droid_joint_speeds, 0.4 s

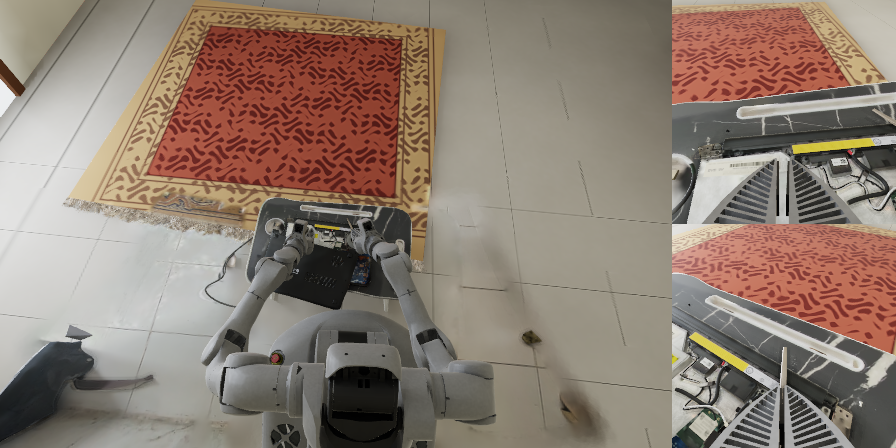R joints -35 -3 -22 -88 1 -54 9, 660 -6 46, 65 32 -69, 45 -89 2, 1. L joints 39 30 24 -97 -43 44 17, 656 176 47, 74 -15 -66, -21 -98 -1, 8. Camera -107 45 1423, 50 2 -87, 4 -100 0

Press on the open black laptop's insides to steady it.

[0.37, -0.02, -0.11, 0.54, -0.04, 0.26, 0.12, 1.00, 0.16, 0.09, -0.27, -0.47, -0.24, 0.33, 0.20, 0.81]
